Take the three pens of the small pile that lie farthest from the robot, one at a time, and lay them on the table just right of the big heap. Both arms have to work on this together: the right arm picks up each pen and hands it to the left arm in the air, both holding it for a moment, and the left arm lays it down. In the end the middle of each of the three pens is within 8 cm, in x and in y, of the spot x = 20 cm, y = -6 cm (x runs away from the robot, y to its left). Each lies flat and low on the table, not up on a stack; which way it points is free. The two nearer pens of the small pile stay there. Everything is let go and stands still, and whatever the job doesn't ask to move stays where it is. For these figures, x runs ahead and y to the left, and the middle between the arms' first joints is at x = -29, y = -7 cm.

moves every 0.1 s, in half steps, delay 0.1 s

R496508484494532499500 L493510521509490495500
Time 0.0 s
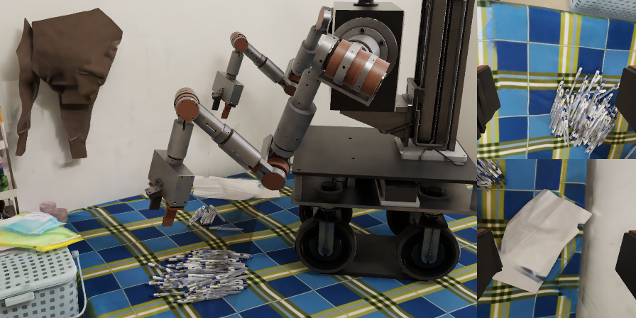C520 R484650799470595505451480585072e559628822 L451655574473596503450483585072e524635595

R489516469490566498500 L483520545517480489500
R481528440488572498500 L475532575520476487500
R474536423488572500500 L470544596520476487500e497490519
R473544413488572500500e469524389 L470550610521476489500e504496512
R472550409488572498500e475516387 L474552609519478489500
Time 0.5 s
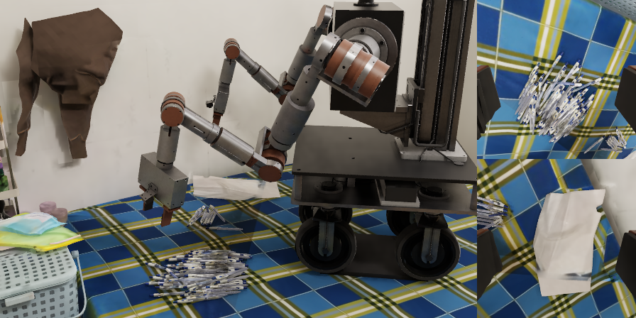C520 R480657787478597513509489599072e552634801 L445663590481597514432477569072e522631601

R472556411488572498500 L481554616520478487500
R472560411486572498500 L484552618520478487500e503492520
R477566415486572498500 L490552619520478487500e505500507
R477568418488574498500 L495554614520478487500
R480576424487574496500 L502554617520476487500
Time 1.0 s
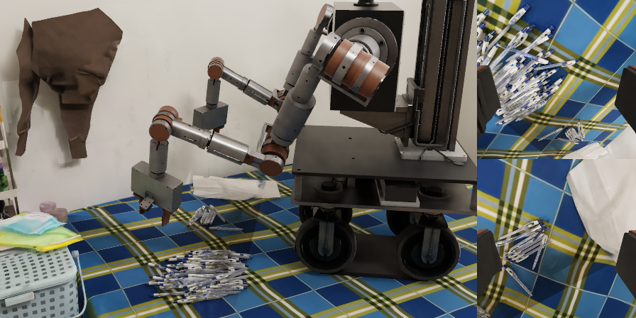C520 R472672765489598513572499570072e547636771 L440677618487595528415475547072e524630605

R481580430485572496500 L506552616520478487500e509510491
R485588442486574498500 L512554616520478487500e508514487
R488594449488574498500 L515554611519478489500
R495590466487572496500 L522550606519478489500
R499580478487572496500e491492491 L526544601520476487500e511510490
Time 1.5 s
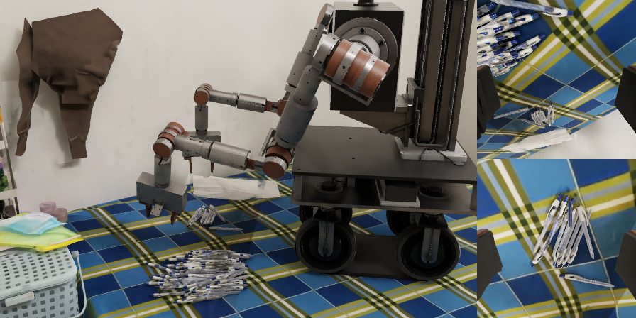C520 R466697748498600504600502499072e545631750 L442692651489589544404479518072e526631605

R501560492491550497500e494500511 L521534574513488492500e502510488
R500542502496526499500 L515524548504498497500
R501522504498514500500 L506510525
R503508504 L503502510e495502495
R503502504 L501498506e497502492
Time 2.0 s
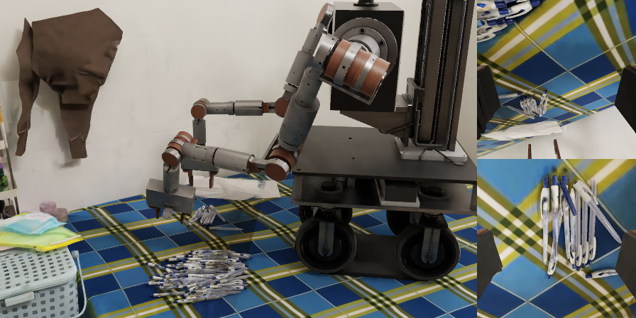C520 R466706747501600500596499473072e543630749 L446698662490587548402482511072e528632604

R501502504 L501500504
R501502504 L499498506
L499498506
L501500504
hold
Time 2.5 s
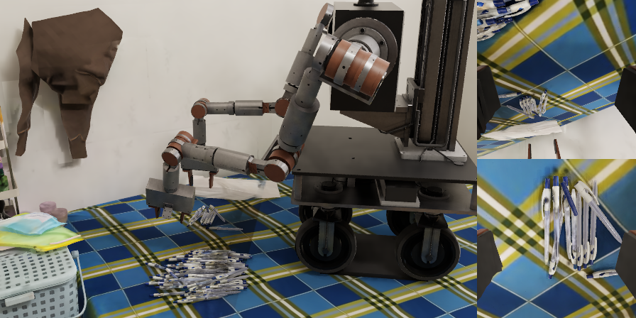C520 R466706747500600500596500473072e543630749 L446698662490587548402482511072e527633603

hold
L499498504e496500499
L493490517500500502500e489500494
L485482537501500504500e482498489
L484476551503500506500e473498484
L489474562503500508500e471498480
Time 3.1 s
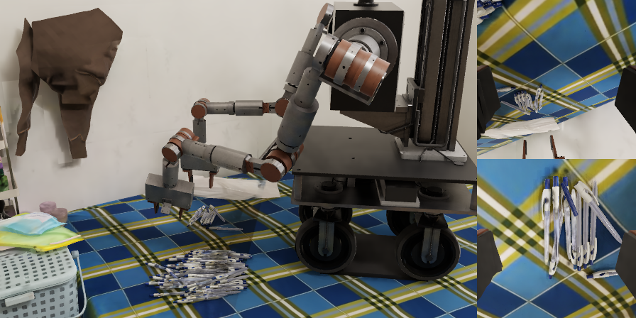C520 R466706747500600500596500473072e544630749 L444695668488586549402480510072e524632602

L500478569503500506500e466496477
L513486571e460492476
L524498565e460490474
L535510557e462490474
L547524545498500498500e464490473
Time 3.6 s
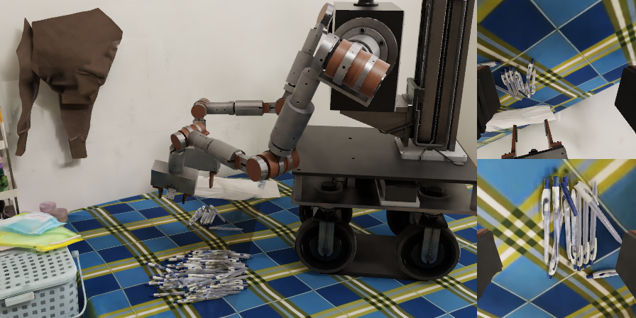C520 R466706747500600500596500473072e544630749 L448691688485584551403478509072e514630595

L554536532495500497500e466490477
L553544516495500495500e471488480
L547546505495500495500e473490482
L540544496493500495500e478490487
L531534493493498497500e485492492
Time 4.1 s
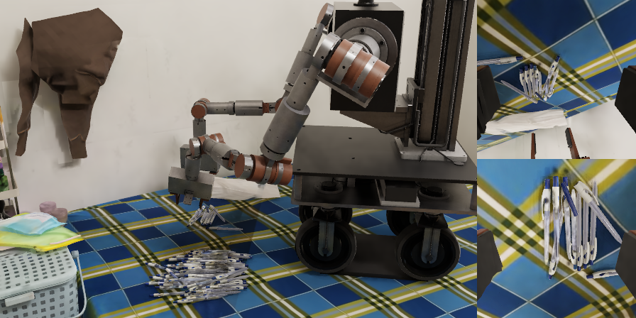C520 R466706747500600500596500473072e544630749 L460701693489587549402483508072e507628590

L517520495e491496495
L506510497e498498498
hold
hold
hold
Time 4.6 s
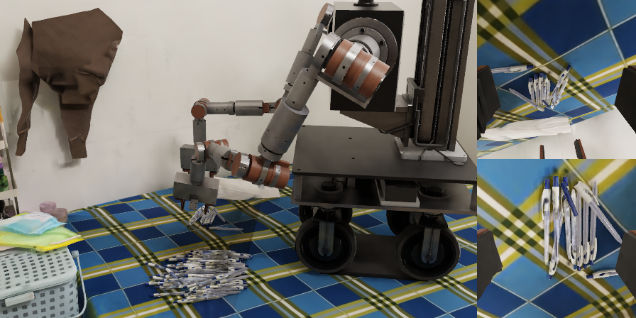C520 R466706747500600500596500473072e543630749 L463705692489588547402483508072e505627589

hold
R498520498500498500468
R495536497500498500468
R495554495500498500487
R493568495
R497558496e480492525
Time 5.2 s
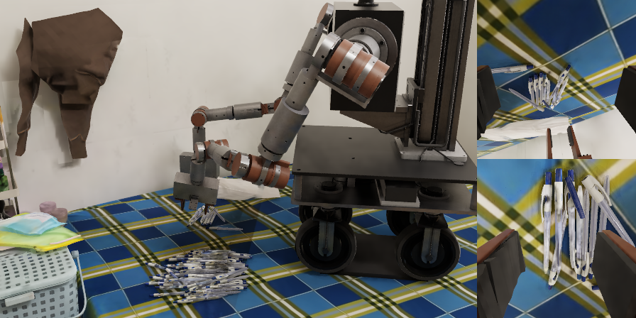C520 R465715746500600500597500474042e542630750 L463705692489588547402483508072e505627589

R498542498e482494525
R498520502
hold
hold
hold
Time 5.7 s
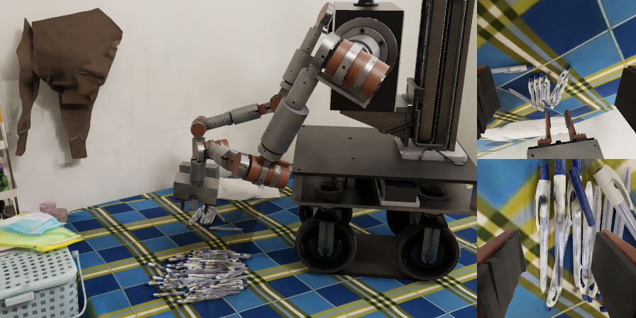C520 R465723746500600500597500474041e539629754 L463705692489588547402483508072e505627589

hold
R500514500500498500476 L500500500500500498466
R500528500500498500476 L500500500500500498466
R500532502500500498492 L500502500500500500485e524514511
R498530502 Le530518512
R498520500 L504502501
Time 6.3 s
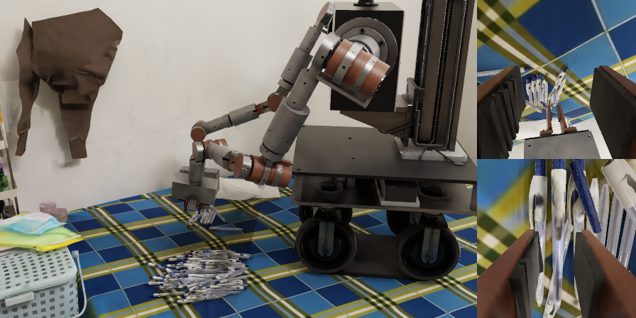C520 R465729746501600500597499475019e536627755 L463705692489588547402484507039e507628590

R500514500 L500502498
R498508500
R498504500
Le515508508
Le513506508
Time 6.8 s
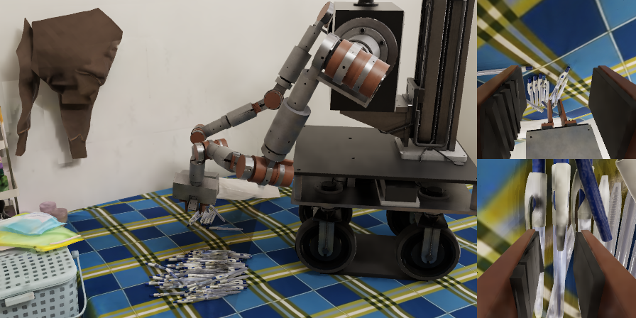C520 R465731746501600500597499475019e534625756 L462705691489588546402484507038e508629591

hold
hold
hold
R500500500500500500481
R500500500500500500481
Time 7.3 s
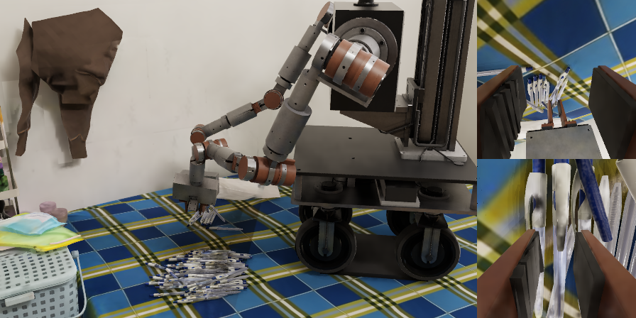C520 R465731746501600500597499475014e534625756 L463705691489588546402484507038e509629591

R500500500500500500493
R500500500500500500493
R500500500500500500493
R500484500
R500468498
R499448482501496504493
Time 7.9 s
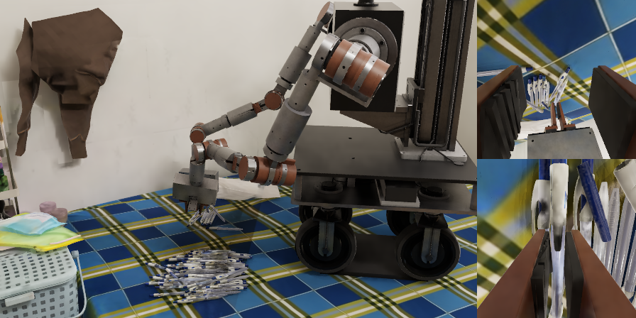C520 R464729746500600500597500474008e535626755 L463705691489588546402484507038e510630591

R500432464501492504493
R500438433501490506493
R499448413501490506493
R501464399501490506493e505490467
R496474393501490506493e496484472
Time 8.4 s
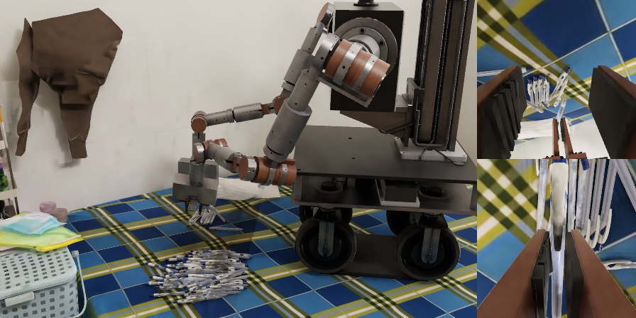C520 R464714731496600501598504481008e542628746 L463705691489588546402484507038e510630591

R495484402501490506493
R496490408501490506493
R500496433501490506493
R497496452501488506493e493492497
R501500478500494502493e493498509
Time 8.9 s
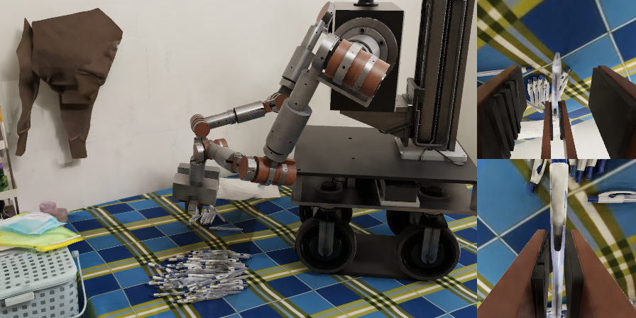C520 R464711708491600501599509490008e540623739 L463705691489588546402484507038e510630591

hold
hold
hold
hold
L501512506500500500488
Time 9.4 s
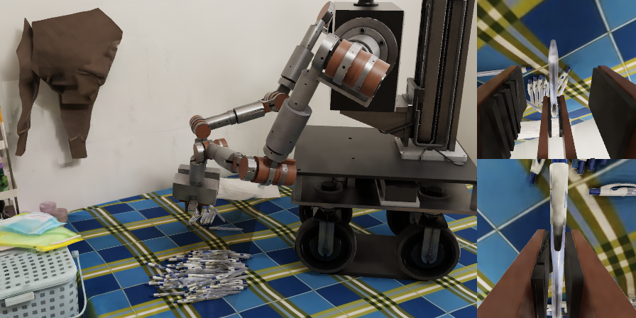C520 R464711707490600501599510492008e540623740 L463705691489588546402484507038e510629592

L502522512500500500488
L502524514500500500495
L500524512
L500520510
L499514508
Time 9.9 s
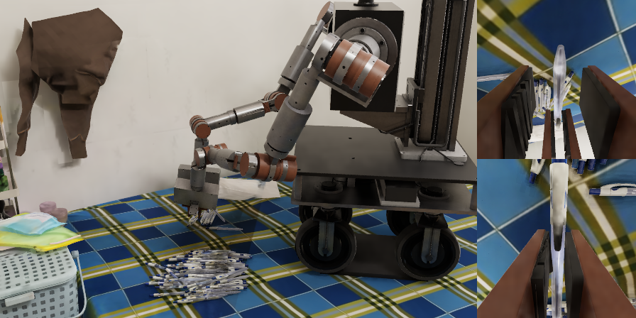C520 R464711707490600501599510492008e540623740 L463711694489588546402484507027e510628596

L501506506500500500473
L500502502500500500473
L500500500500500500492
L500500500500500500492
L500500500500500500492
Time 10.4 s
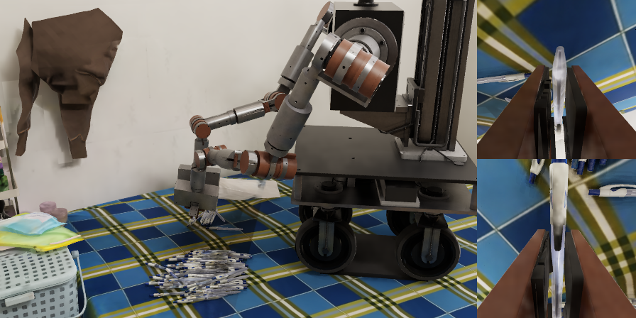C520 R464711707490600501599510492008e540623740 L463712695489588546402484508008e511628597

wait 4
R498500500500500500515
R500500500500500500515
R500498500500498500506
hold
hold
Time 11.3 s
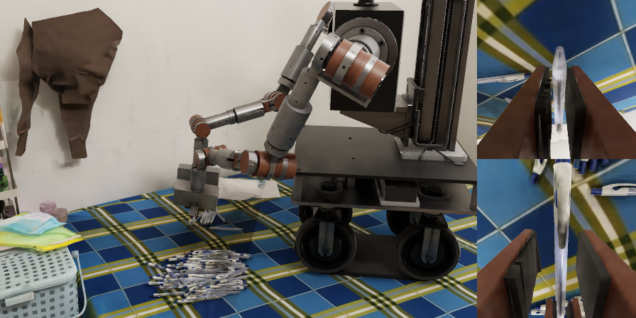C520 R463711707490599501599510492022e540623740 L463712695489588546402484508008e510628597

hold
R501494522500500500518 L490502487
R503488544500500500518 L482504474
R502490581498508498505 L472518460499500504493
R502494605495514497500e511536573 L466530453497502507493
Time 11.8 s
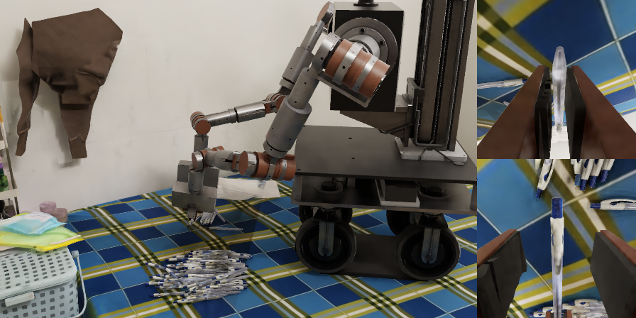C520 R463709713490600500599510491040e541626744 L460713691489588546402483507008e510628595

R500504621497516494500e505532582 L469548454495502509493
R497510628497516494500 L472562460497500509493
R497522626497516494500 L486560474497502507493
R498532620495516493500 L494552487497502507493
R499542585495516493500 L498536498497502507493
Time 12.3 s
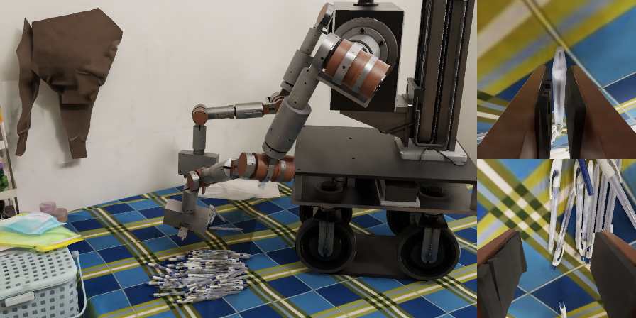C520 R463711744495600497597504476040e542632761 L454727682483588544403477509008e509628594

R498550553497516494500 L500526498e493484521
R499542520497508496500 L500510502498500502514e489488510
R499530504 L498502498498500502511
R500514500
hold
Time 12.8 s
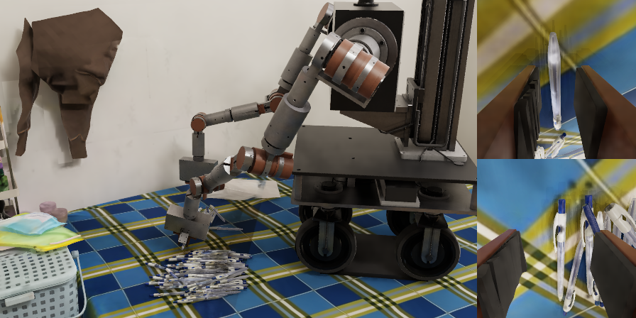C520 R463722754499600495595500468040e539631766 L454731682481588543404474511019e508626598

hold
hold
R497512496500500500478 L500476502501500496500
R497524492500500500478 L502452502503500493500
R497530492500500500492 L505424507503498493519
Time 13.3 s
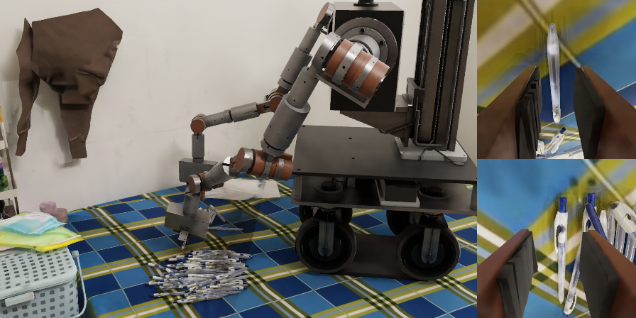C520 R463724753499600495595500468024e538630766 L454727682482588544404476511019e507626595

R497532494 L512408510503498493519
R499524496 L525410529505500493505
R500516498 L536422539503498493500
R498508500 L536456539503498493500e526512522
L532482536503500493500e531512530
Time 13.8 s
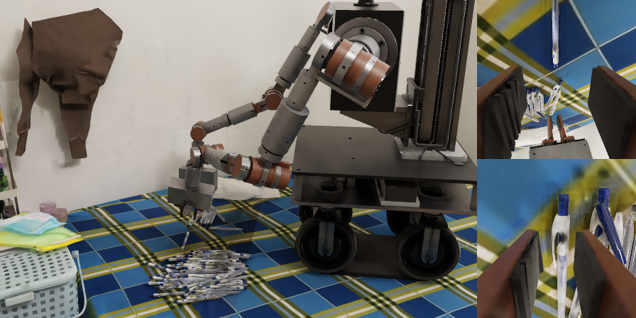C520 R462730752499600495595500468020e535628765 L459707688487588546402482508038e506628588

L519496519
L505498505
hold
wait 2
R502504498
R504508497
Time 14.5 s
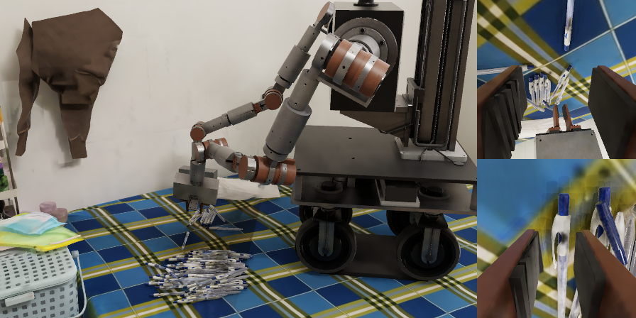C520 R462731752498600495595500468020e535627765 L463705692490588547402484508038e510629592

R502510500
R500512500
R500508500
R500504498
hold
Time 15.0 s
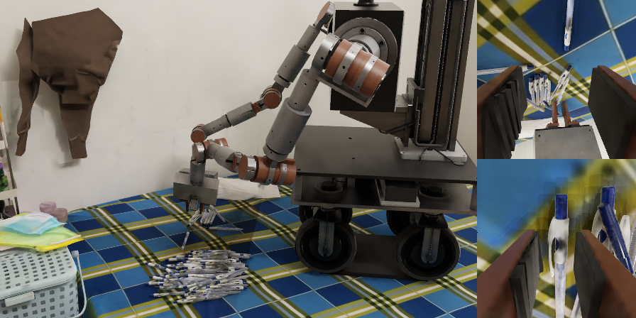C520 R463733752499600495595500468020e534626765 L463705692490588547402484508038e509629592

hold
hold
hold
R500502500500500500481
R500502500500500500481
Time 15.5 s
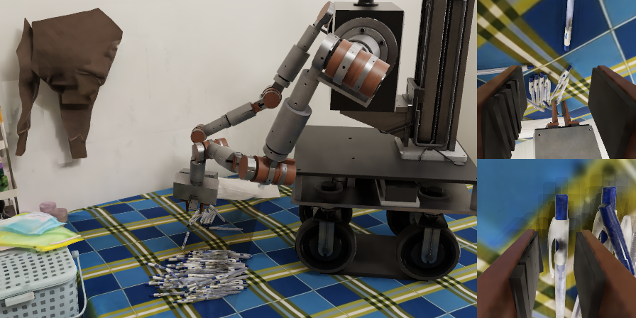C520 R463733752499600495595500468014e533626765 L463705692490588547402484508038e509629592

R500500500500500500493
R500500502500500500493
R500500500500500500493
R500484498
R500468498
R500446484500494502493
